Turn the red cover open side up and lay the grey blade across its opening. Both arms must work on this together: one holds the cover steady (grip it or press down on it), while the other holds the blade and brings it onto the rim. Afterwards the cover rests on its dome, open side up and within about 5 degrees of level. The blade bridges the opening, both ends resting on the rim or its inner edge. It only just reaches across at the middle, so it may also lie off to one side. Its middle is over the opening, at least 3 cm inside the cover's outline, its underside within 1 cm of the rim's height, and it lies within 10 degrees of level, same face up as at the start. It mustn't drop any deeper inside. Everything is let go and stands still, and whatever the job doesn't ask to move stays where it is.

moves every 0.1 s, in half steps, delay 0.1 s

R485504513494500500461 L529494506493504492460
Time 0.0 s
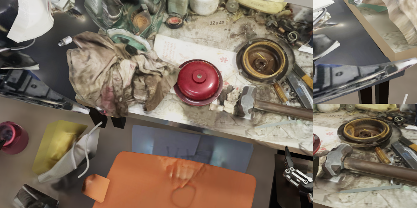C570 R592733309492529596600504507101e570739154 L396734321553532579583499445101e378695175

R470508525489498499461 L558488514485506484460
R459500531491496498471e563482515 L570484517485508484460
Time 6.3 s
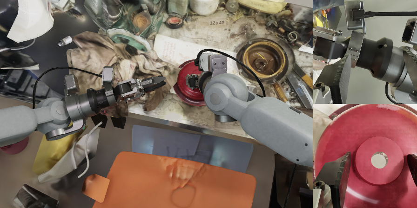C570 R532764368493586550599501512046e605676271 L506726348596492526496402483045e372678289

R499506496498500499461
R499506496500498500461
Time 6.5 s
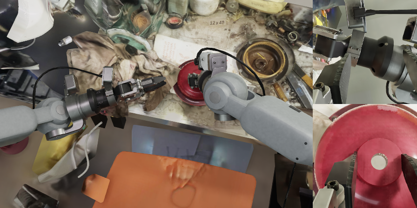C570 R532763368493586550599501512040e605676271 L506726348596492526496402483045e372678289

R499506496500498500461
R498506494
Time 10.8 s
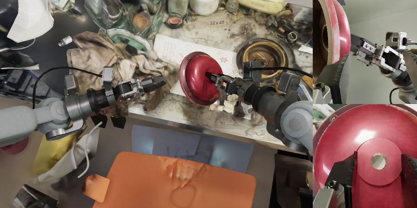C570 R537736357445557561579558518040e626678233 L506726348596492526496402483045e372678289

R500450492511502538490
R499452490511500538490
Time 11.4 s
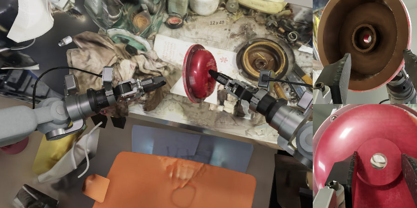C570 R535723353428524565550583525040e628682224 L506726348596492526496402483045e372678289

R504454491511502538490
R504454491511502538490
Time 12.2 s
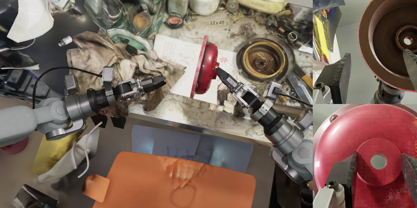C570 R535709348428482567510593535040e628690222 L506726348596492526496402483045e372678289

R501488502
R501488502
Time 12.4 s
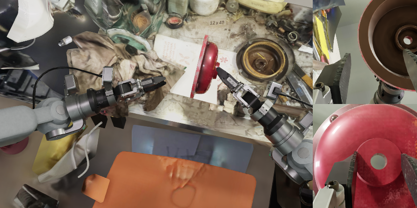C570 R535709348428482567510593535040e628690222 L506726348596492526496402483045e372678289

R501488502
R501488502
R501488502
R500490500
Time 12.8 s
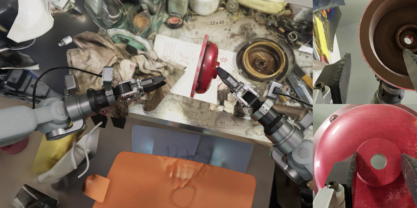C570 R535709348428482567510593535040e628690222 L506726348596492526496402483045e372678289

R500492500
R500496500
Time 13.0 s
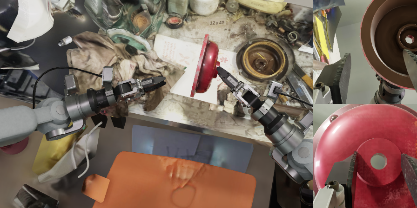C570 R535708348428482567510593536040e628690222 L506726348596492526496402483045e372678289

R500496500
R500496500
R500496500
R500496500
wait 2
L529500506
L558498514
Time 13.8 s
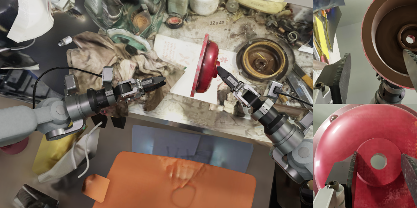C570 R535708348428482567510593536040e628690222 L506726348596492526496402483045e372678289

L574498512
L546498509
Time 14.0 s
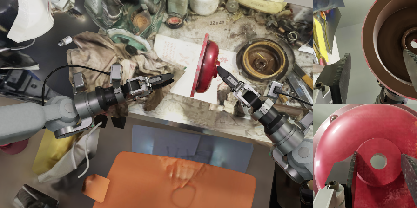C570 R535708348428481567510593536040e628690222 L513726350596491526496402483045e377679294

L538500508
L537502512e520518517
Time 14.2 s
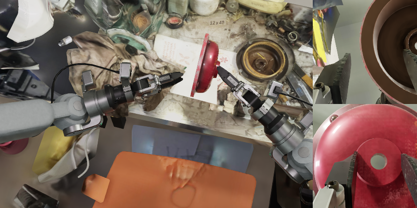C570 R535708348428481567510593536040e628690222 L518725351596491526496402483045e380679297

L541500505e520520517
L531500506
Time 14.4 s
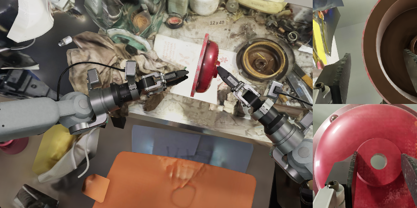C570 R535708348428481567510593536040e628690222 L521725352596492526496402483045e382681299

L526500505
L521500506
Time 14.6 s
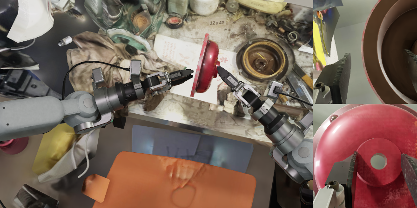C570 R535708348428481567510593536040e628690222 L524725352596491526496402483045e383682300

L518500503
L516500504
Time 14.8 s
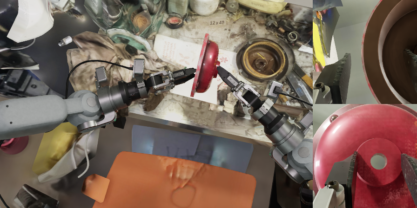C570 R535708348428481567510593536040e628690222 L526725353596491526496402483045e385682301

L516500504
L514500504e505514503
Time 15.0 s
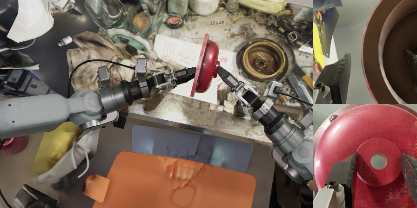C570 R535708348428481567510593536040e628690222 L528725353596491526496402483045e386682302

L513500502e502516501
L508500500500502500460
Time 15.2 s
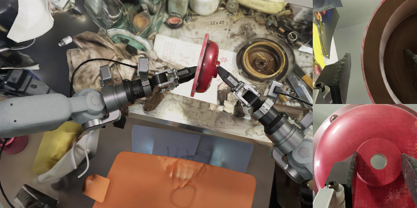C570 R535708348428481567510593536040e628690222 L529725354596492526496402483045e386683302

L504502499500502500460
L502502499500500500467
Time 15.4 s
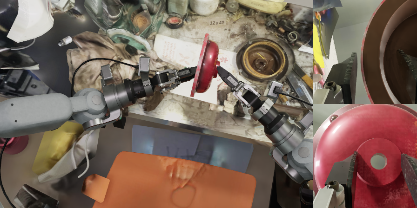C570 R535708348428481567510593536040e628690222 L529725354596491526496402483027e386684302

L501500498500500500481
L501500498500500500480
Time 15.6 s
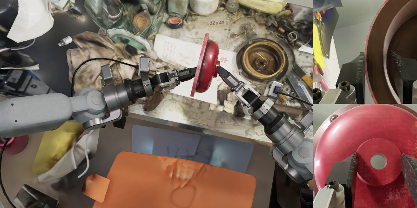C570 R535708348428481567509593536040e628690222 L529725354596491526496402483021e386684302

L501500498500500500480
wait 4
R500502500498500501521
R500502500498500501521
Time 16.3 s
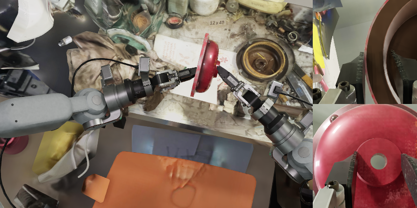C570 R535708348428481567509593536040e628690222 L529725354596491526496402483021e386684302

R500500500500498500518
R500502500500498500506 L502496499
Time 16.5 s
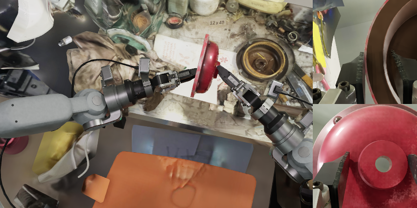C570 R535707348428481567509593536056e628690222 L529726354596492526496401483021e386684302

L502496499
R500504500 L500496500
